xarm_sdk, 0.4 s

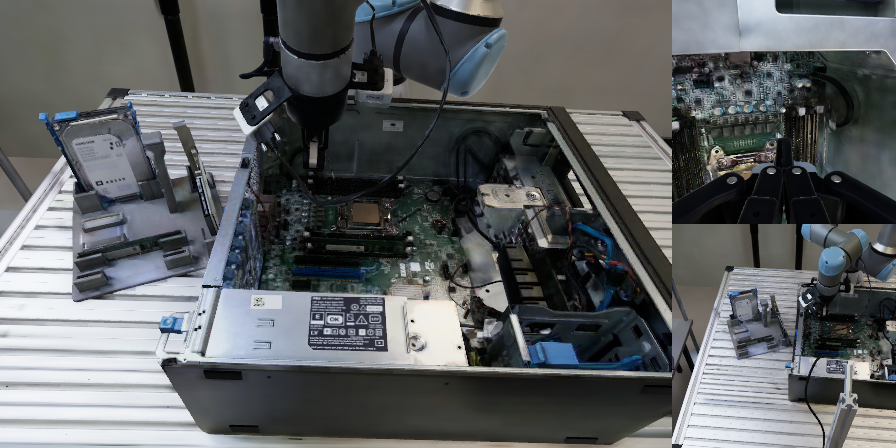R 284 -115 100, -25 1 -97, -97 4 25, 0. Camera 763 -112 477, -69 5 -72, 2 100 5
arm.set_servo_cartesian([284.2, -115.4, 100.1, 165.5, -0.1, -92.3])
arm.set_gripper_position(2)

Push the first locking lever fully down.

arm.set_servo_cartesian([272.8, -98.0, 100.4, 164.3, -0.2, -92.3])
arm.set_gripper_position(1)
